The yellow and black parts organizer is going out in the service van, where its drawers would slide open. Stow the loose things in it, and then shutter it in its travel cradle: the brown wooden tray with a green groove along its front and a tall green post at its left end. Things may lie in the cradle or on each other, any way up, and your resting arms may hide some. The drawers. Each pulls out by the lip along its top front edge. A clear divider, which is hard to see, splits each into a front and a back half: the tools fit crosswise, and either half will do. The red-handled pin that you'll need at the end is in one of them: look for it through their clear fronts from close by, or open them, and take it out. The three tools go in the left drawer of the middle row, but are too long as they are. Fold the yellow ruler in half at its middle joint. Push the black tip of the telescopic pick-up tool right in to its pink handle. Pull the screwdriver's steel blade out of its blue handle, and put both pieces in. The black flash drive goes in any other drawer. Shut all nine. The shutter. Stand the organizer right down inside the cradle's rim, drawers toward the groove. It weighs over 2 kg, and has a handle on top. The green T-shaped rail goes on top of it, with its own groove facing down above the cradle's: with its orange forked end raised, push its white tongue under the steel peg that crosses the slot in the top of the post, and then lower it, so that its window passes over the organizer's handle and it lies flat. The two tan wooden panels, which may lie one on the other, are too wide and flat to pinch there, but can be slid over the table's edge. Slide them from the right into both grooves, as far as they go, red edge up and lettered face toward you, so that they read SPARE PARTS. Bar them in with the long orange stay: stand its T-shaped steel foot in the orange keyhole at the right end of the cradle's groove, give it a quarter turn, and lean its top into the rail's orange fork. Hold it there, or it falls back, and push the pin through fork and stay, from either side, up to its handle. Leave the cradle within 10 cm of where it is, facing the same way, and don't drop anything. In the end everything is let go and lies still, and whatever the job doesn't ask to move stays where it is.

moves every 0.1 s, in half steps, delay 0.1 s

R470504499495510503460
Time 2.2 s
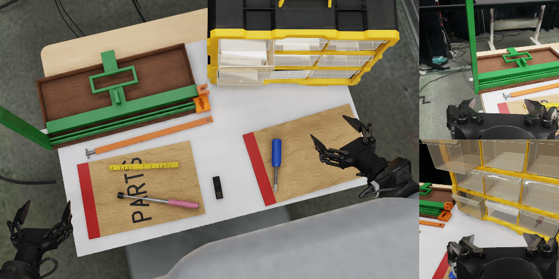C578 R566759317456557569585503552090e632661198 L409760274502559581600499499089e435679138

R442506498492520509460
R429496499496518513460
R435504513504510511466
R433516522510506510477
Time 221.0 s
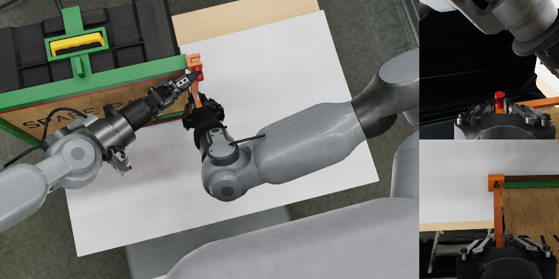C578 R490762336482567572403500476016e585675309 L494714333575521562475597497016e376661234

L496500511
L496500511
L496500509
L496500509
L496500509
L496500509
L496500509
L496500509
L496500509
L497500508
L497500508
L497500508
L497500508
R498500500500500500514 L497500508500498500515
R498500500500500500508 L497500508498498500515
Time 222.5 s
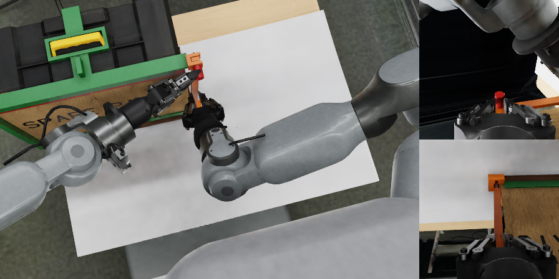C578 R490762336482567572403500476016e585675309 L494714333576521562476597497017e376661235

R500500500500500500506 L497500508500498502513
R506502501 L500500500500500502505
R506502501
R506502501
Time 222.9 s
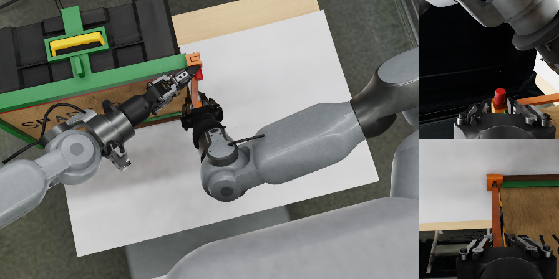C578 R489762336482567572403499476023e584675309 L493714335575522563475597497029e376661235

R506502501
R511484482 L479494480
R517464462 L456486462
R541468467 L458484460
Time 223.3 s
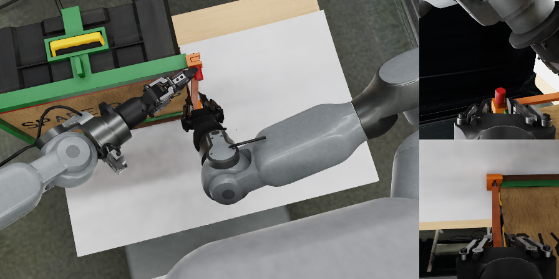C578 R489760335482567572403499476023e585675309 L492713333575522562475597496029e376660233

R557482486 L479484468
R567492498 L491486474
R557492500 L489490480
R544496502 L493494484
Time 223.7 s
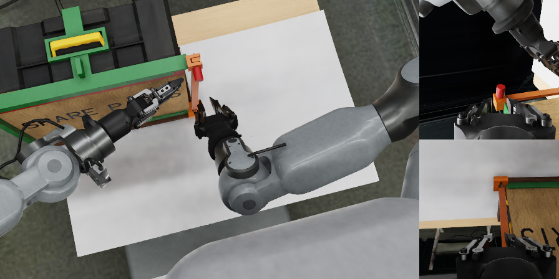C578 R497754330480567572403498475023e593671307 L485711327575522563475597496029e372655224

R528500503 L493492484
R516504503 L491492482
R512504502e514508488 L491492482
R511504504e514508488 L495494485
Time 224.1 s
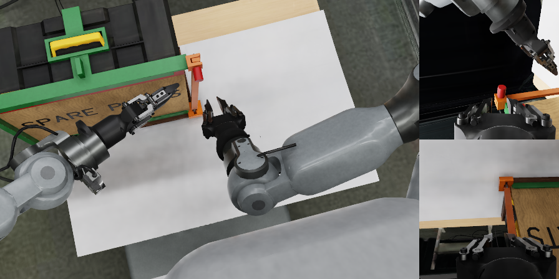C578 R500753330480566572403499475023e596669306 L483709324575522563475597496029e371653220

R512508500 L496494487
R512508500 L494494489
R512508500 L494494489
R510508500 L494494489
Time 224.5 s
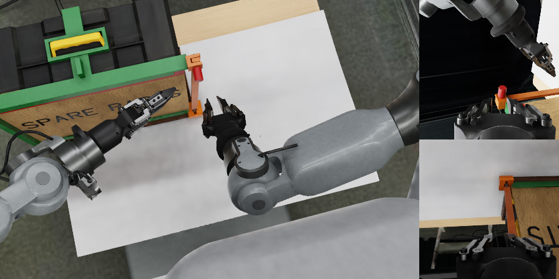C578 R500753330481566572403499475023e597670305 L482708321575522563475597496029e370652218

R510508500 L497496491
R510506500
R510506502
R510506502
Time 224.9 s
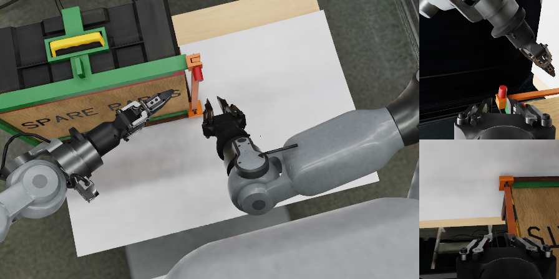C578 R500753330481567572403499475023e597670305 L481707320575522563475597496029e370651216

R510506502
R510506502
R510506502
R510506502
R508506501
R506504499
R504504499
R504502499
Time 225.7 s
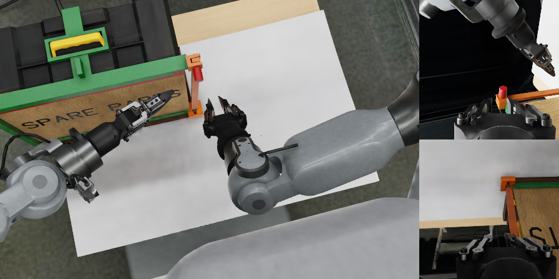C578 R501754330481567572403499476023e597670305 L481707320575522563475597496029e370651216

R504502501
hold
hold
hold
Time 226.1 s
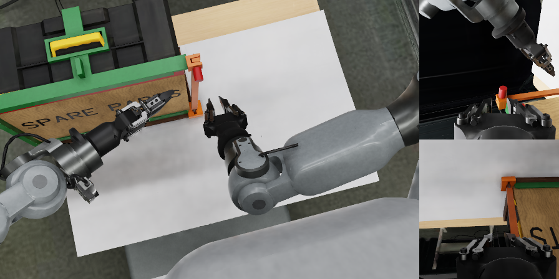C578 R501754330482567572403499476023e597670305 L481707320575522563475597496029e370651216

hold
hold
hold
hold
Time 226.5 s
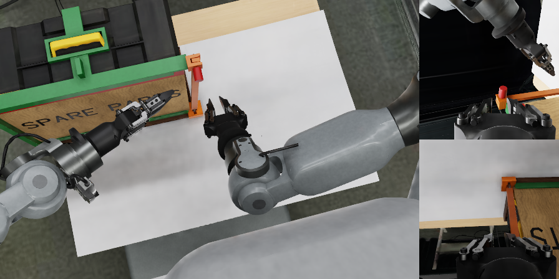C578 R501754330482567572403499476023e598670305 L481707320575522563475597496029e370651216

hold
hold
hold
hold
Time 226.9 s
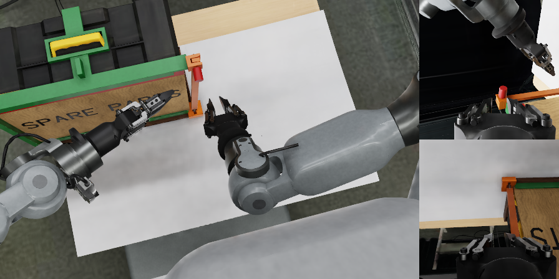C578 R501754330482567572403499476023e598670305 L481707320575522563475597496029e370651216

done
